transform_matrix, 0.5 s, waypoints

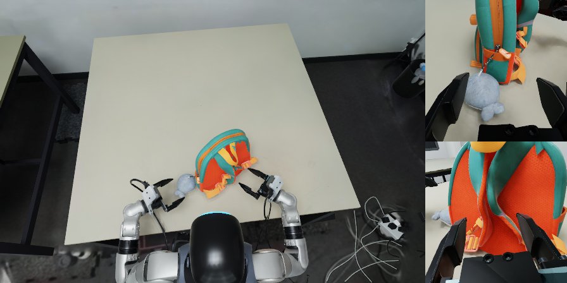R 292 -120 146, 56 83 0, 83 -56 -1, 62. L 254 140 126, 54 -82 -21, -83 -55 3, 81. Camera 6 5 1004, 45 0 -89, -1 -100 0
right matrix: 0.008 0.831 0.557 0.292 -0.009 -0.557 0.831 -0.120 1.000 -0.012 0.003 0.146; gripper: 0.062
left matrix: 0.139 -0.832 0.537 0.254 -0.162 -0.554 -0.816 0.140 0.977 0.026 -0.212 0.126; gripper: 0.081

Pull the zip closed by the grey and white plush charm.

done
